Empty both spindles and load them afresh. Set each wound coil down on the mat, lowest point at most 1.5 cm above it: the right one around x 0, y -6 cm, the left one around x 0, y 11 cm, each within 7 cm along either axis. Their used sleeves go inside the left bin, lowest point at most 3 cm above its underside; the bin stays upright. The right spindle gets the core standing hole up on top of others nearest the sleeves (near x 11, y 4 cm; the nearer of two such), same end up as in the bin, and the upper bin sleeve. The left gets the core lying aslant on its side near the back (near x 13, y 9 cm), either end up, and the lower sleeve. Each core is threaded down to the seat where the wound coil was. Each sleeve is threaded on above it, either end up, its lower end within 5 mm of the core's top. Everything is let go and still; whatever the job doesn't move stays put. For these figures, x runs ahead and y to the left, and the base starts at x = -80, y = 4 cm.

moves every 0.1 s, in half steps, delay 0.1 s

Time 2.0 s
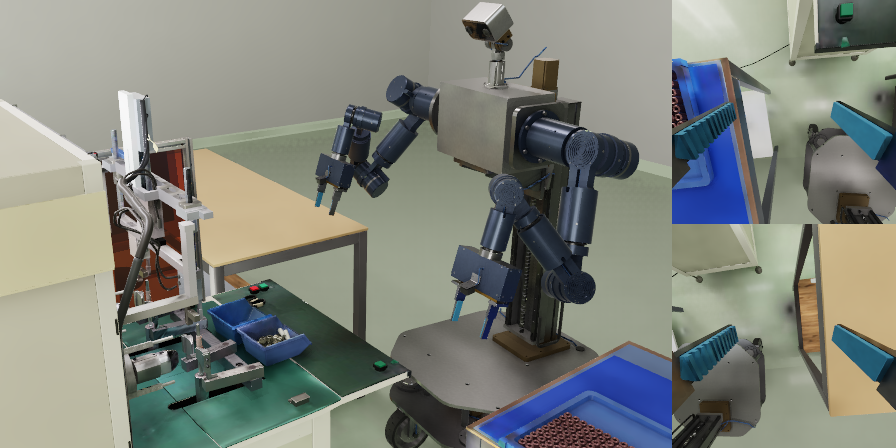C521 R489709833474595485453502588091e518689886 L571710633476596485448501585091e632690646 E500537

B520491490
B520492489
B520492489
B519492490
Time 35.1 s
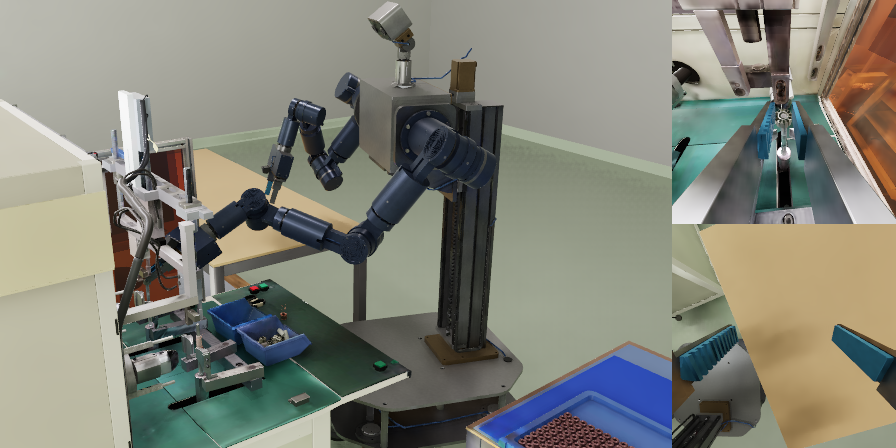C521 R443709863471595491475502597091e484689907 L389691660425547454448499585016e512680684 E500537

hold
hold
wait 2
L500504500501500498508
L500508500
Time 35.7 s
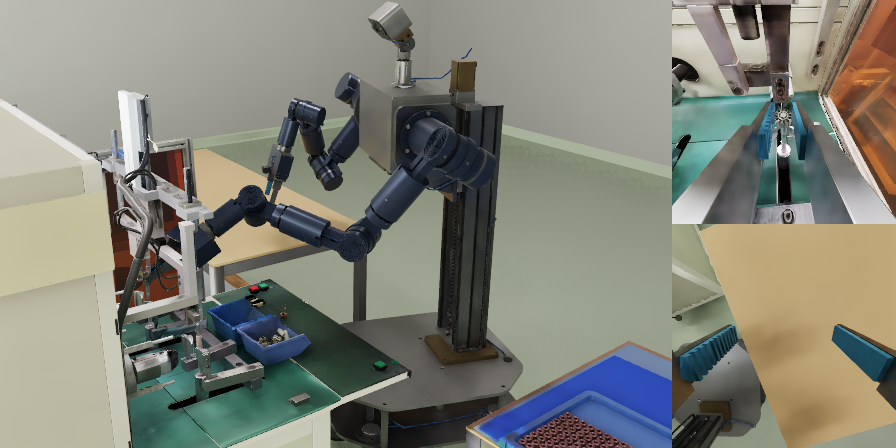C521 R443709863471595491475502597091e484689907 L389692660425548454447500585016e511680684 E500537

L500516500
L500524500
L502538501
L502546501
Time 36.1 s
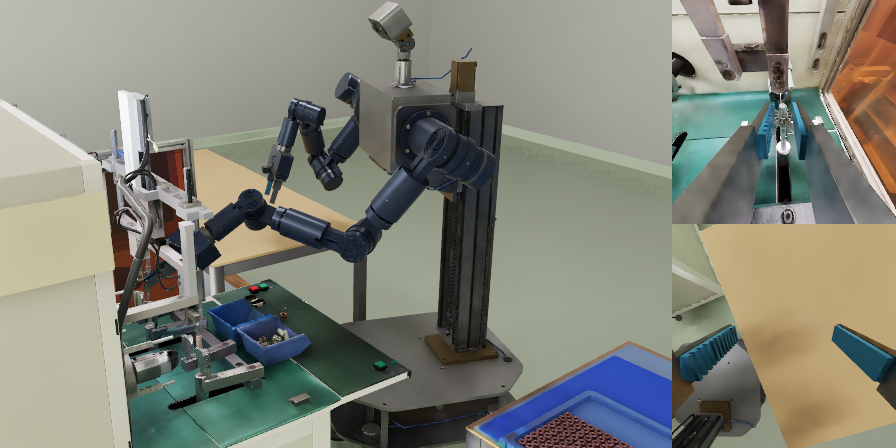C521 R443709863471595491475502597091e484689907 L389697660426548454447500585016e512680684 E500537

L502542501
L500534500
L500522500
L500510500
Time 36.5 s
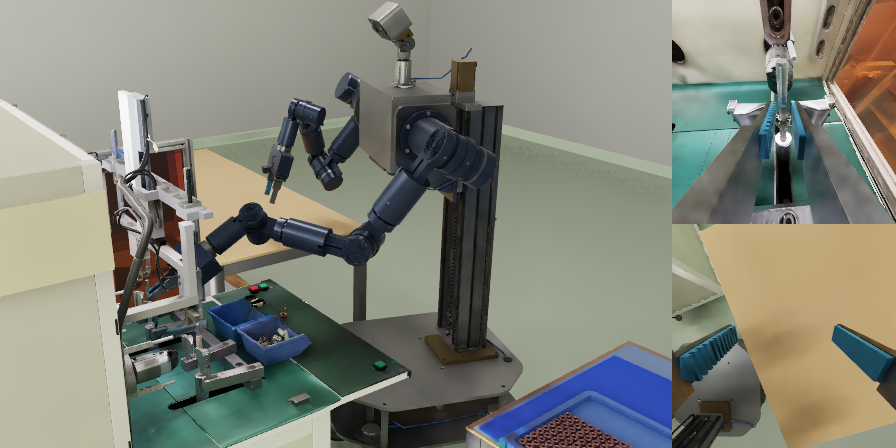C521 R443709863471595491475502597091e484689907 L389705660426549454447500585015e513682684 E500537

hold
hold
hold
hold
L500500500502500501514
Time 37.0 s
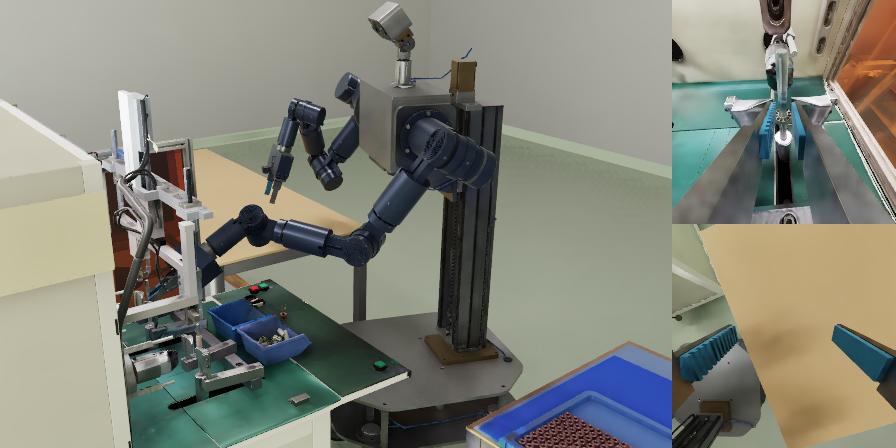C521 R443709863471595491475502597091e484689907 L389705660426549454447500585015e513682684 E500537

L500500500502500499507
hold
hold
hold
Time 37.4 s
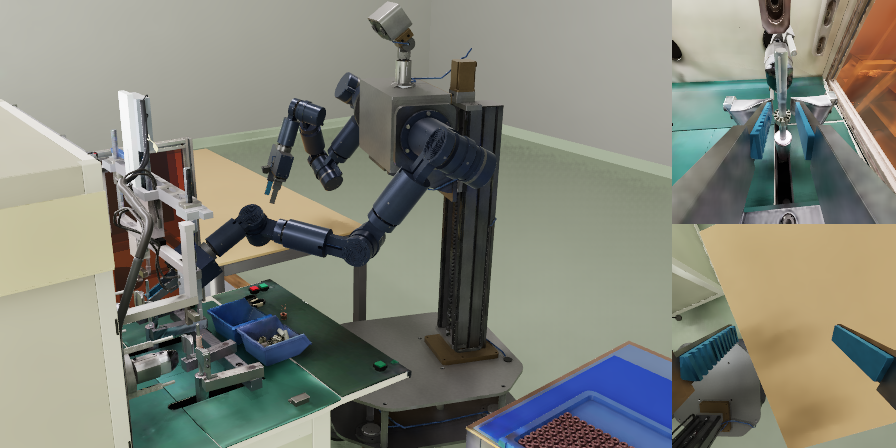C521 R443709863471595491475502597091e484689907 L389705660426550455447499585023e513682684 E500537

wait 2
L503500503
L507498504
L522494512
L534490519
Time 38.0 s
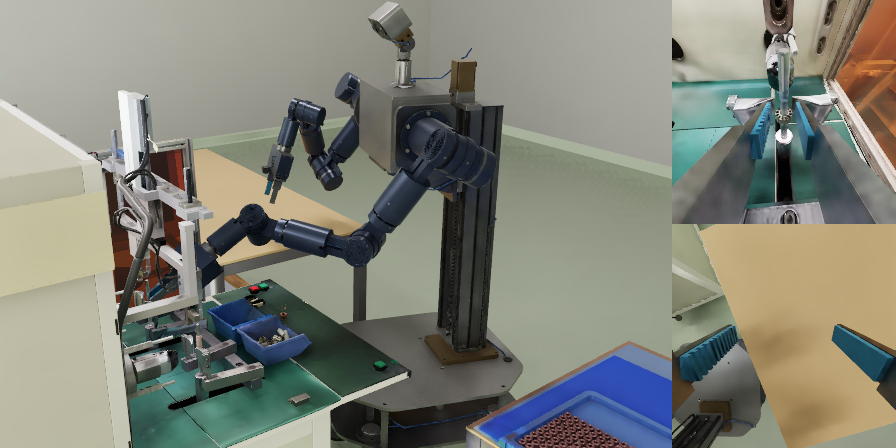C521 R443709863471595491475502597091e484689907 L391704661426550455447499585023e515684684 E500537

L550488507498500501500
L560486491497500503500
L569488460496500507500
L569488436495500509500
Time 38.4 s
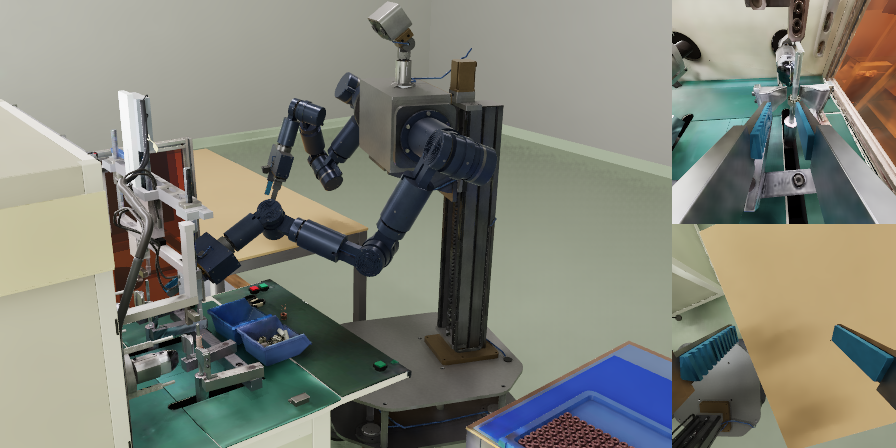C521 R443709863471595491475502597091e484689907 L403700659424546454448499585023e525691683 E500537

L571494420494500509500
L571492413494500509500
L572494409494500509500e581524428
L572496409494500509500e586518428
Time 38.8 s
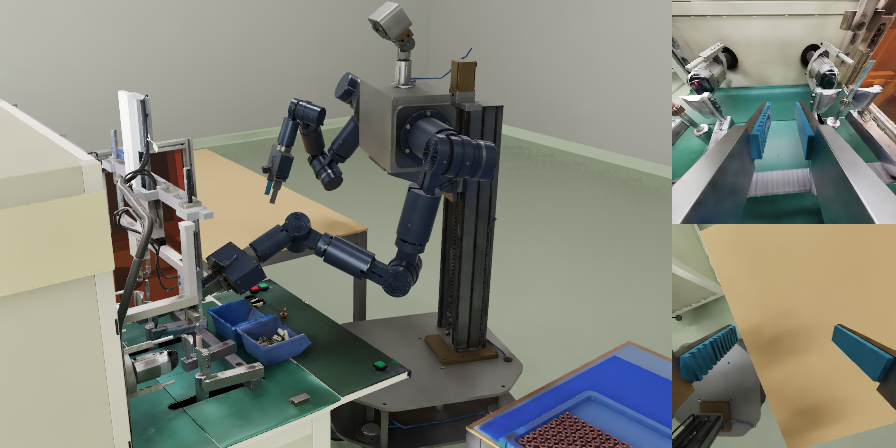C521 R443709863471595491475502597091e484689907 L417698643422539452447500585023e539699673 E500537

L572492407494500509500
L572490409493500511500
L559490416494500509500
L548494420494500507500
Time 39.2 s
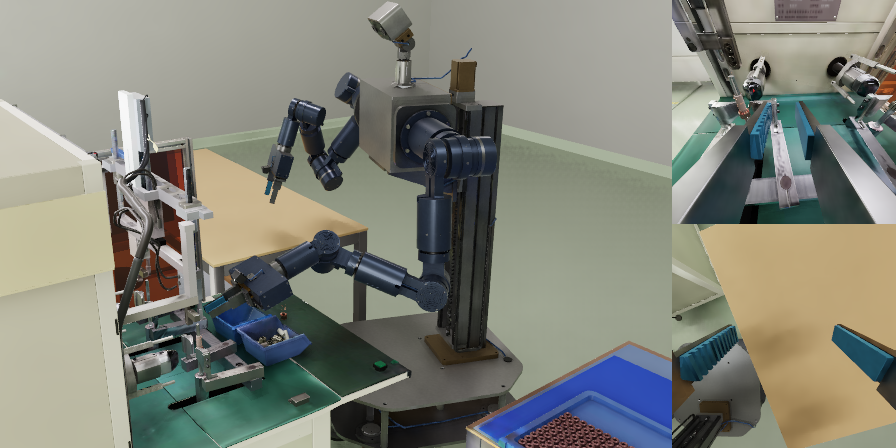C521 R443709863471595491475502597091e484689907 L433696621419530450447500585023e558700659 E500537

L522496440497500505500
L504498453
L493498473
L489498487
